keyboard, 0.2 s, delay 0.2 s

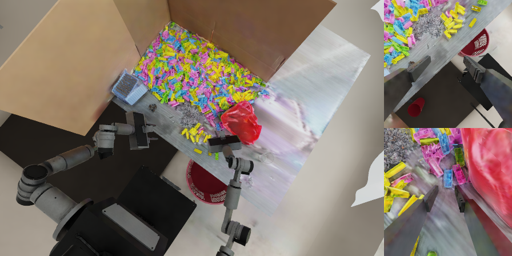R 150 1203 167, -8 83 55, 99 1 13, 30. L -184 1052 146, 40 91 7, 17 0 -98, 60. Camera 1232, 0 99 16, 100 0 0

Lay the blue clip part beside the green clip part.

R> a1 f3 w2
